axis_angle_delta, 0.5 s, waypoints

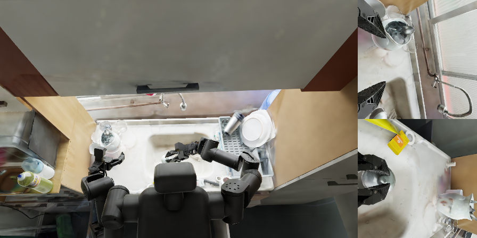R 359 44 174, -6 77 -63, 100 7 -1, 20. L 369 343 349, 78 -19 -60, -23 -97 1, 95. Camera -101 -3 1561, 48 -3 -88, -3 -100 1

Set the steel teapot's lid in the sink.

right position: -4.5 6.5 2.1; rotation: 0.21 -0.11 -0.97 4.9; gripper: 0.7
